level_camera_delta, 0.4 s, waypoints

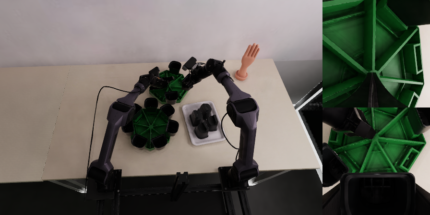R 144 854 667, -42 86 27, 61 5 79, 74. L 30 970 727, 49 77 41, 82 -56 6, 0. Camera 1010, -1 86 50, 100 1 0

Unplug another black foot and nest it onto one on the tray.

R518488488482521523483 L484435491505472485541
